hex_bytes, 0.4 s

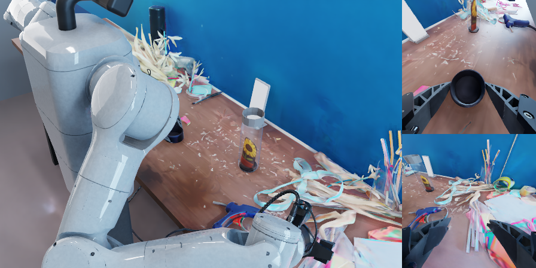R 210 705 640, 43 60 67, 83 2 -55, 79. L -93 808 1176, 62 70 -35, -49 0 -87, 68. Camera 827, 0 57 82, 100 0 0

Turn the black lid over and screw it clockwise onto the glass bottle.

85B7BA8248458307F200083E80E7B77F47E97F63A9
